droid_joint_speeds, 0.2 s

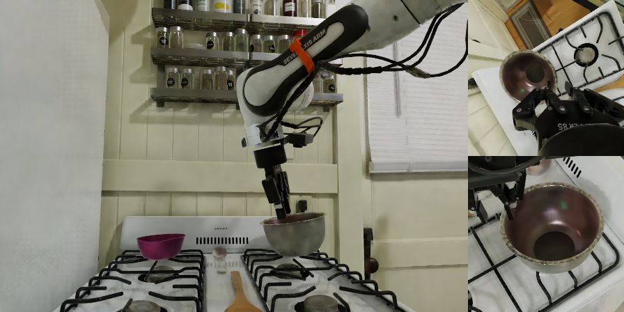R joints -11 10 18 -105 -17 108 -19, 581 4 143, -7 -24 -97, -52 84 -17, 40. Camera 47 529 209, 81 -58 9, -58 -82 0

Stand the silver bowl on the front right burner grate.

[-0.01, 0.05, -0.01, -0.09, -0.03, 0.13, 0.02, 0.54]
